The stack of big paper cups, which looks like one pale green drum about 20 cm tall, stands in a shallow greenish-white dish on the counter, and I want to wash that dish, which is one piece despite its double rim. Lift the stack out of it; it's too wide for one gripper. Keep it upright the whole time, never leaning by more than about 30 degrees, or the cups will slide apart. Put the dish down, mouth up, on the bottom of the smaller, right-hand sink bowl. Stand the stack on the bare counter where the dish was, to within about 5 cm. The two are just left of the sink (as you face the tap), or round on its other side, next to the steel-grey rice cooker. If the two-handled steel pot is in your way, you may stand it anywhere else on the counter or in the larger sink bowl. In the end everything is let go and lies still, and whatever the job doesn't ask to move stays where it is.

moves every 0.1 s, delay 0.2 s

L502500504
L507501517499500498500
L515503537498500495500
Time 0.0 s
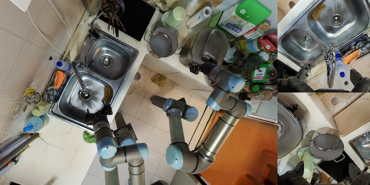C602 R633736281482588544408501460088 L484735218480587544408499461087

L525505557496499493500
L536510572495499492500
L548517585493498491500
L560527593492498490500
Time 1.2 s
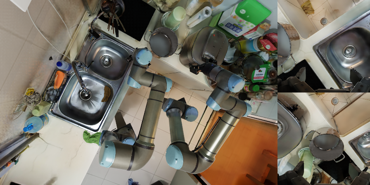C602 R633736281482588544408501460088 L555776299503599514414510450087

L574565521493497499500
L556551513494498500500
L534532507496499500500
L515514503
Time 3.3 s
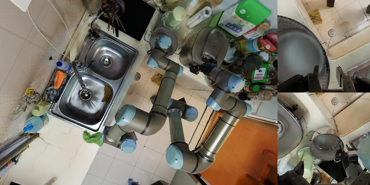C602 R633736281482588544408501460088 L587812309504600503416505445038

L499506500
L499505500
L499504500
L500504500
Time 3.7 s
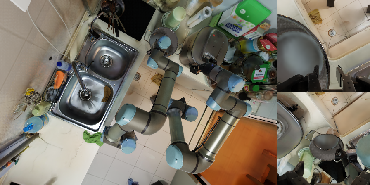C602 R633736281482588544408501460088 L587814309504600503416505445038

L500504500
L499504500
L499504500
L499504500
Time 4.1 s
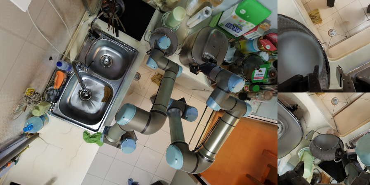C602 R633736281482588544408501460088 L587815309504600503416505445038

L499504500
L499504500
L500504500
L500504500
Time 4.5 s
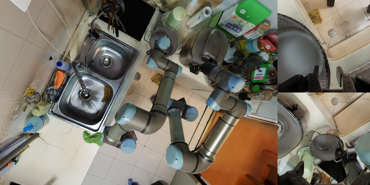C602 R633736281482588544408501460088 L587816309504600503416505445038

L499503500
L499504500
L499503500
L499503500
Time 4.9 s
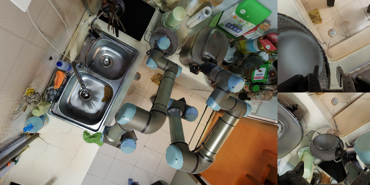C602 R633736281482588544408501460088 L587817309504600503416505445038

L499501500
hold
hold
L500501500500500500462
L500501500500500500462
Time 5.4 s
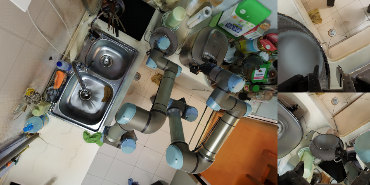C602 R633736281482588544408501460088 L587818309504600503416505445038

L500500500500500500463
L500500499500500500479
L499500499500500500494
L499500499500500500493
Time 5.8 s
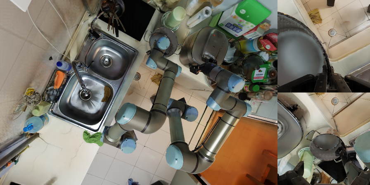C602 R633736281482588544408501460088 L587818309504600503416505445006

L499494500500500500493
L500488500
L500488500
L501485502
L500484501
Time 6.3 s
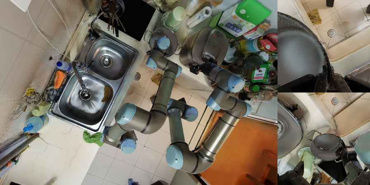C602 R633736281482588544408501460088 L587817309504600502416504445006

L501484502
L501490501
L501495502
L500496501
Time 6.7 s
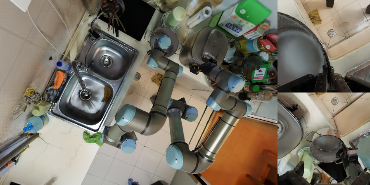C602 R633736281482588544408501460088 L587813309504600502416505445006

L500496501
L500496501
L500497501
L500497501
L500497501
L501497501
L501498501
L501498501
L500498501
L500498501
L501498501
L500498501
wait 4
L496496496500499500493
L485489485500496500493
L468480467500492500493
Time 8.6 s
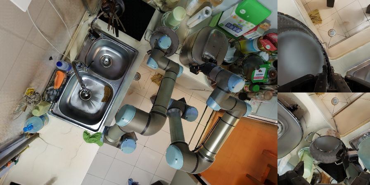C602 R633736281482588544408501460088 L586812309504600503416505445006

L451474448500489500493
L440471432500487500493
L433475418499485500493
L431481409499484500493
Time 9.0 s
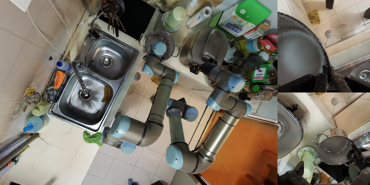C602 R633736281482588544408501460088 L574804296504600503422505437006

L432491403499483500493
L437500403500484500493
L445509409500485500493
L455514421500487500493
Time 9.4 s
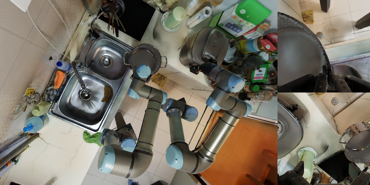C602 R633736281482588544408501460088 L549798262503600503437505423006

L467515440500490500493
L480511462500494500493
L492506484
L498502496
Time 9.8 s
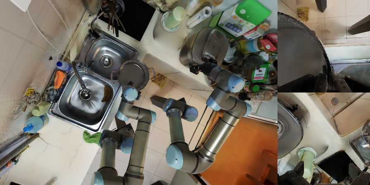C602 R633736281482588544408501460088 L534802235503600504449505414006

hold
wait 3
L494502498500498500493
L478504495500493500493
L456507489500486500493
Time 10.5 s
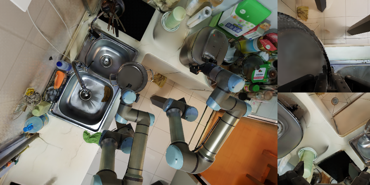C602 R633736281482588544408501460088 L532803233503600504451505413006

L436509482500479500493
L423511471500475500493
L417513461500472500493
L417513451500470501493
